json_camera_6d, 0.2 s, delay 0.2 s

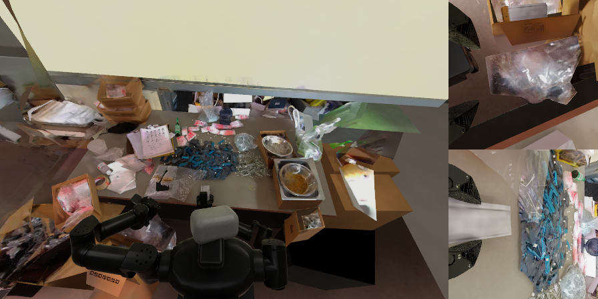R -132 322 1303, -4 -27 96, 100 -1 4, 57. L -476 460 1231, -24 59 77, 44 -64 63, 78. Camera 1261, 2 -64 -77
{"right": {"position": [-0.132, 0.322, 1.303], "rotation": [0.003, -0.962, -0.274, 0.999, -0.010, 0.044], "gripper": 0.057}, "left": {"position": [-0.476, 0.460, 1.231], "rotation": [-0.865, -0.490, 0.106, 0.439, -0.638, 0.633], "gripper": 0.078}}

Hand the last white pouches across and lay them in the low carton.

{"right": {"position": [-0.132, 0.322, 1.303], "rotation": [0.003, -0.962, -0.274, 0.999, -0.009, 0.044], "gripper": 0.044}, "left": {"position": [-0.355, 0.392, 1.175], "rotation": [-0.807, -0.574, 0.141, 0.547, -0.635, 0.545], "gripper": 0.078}}
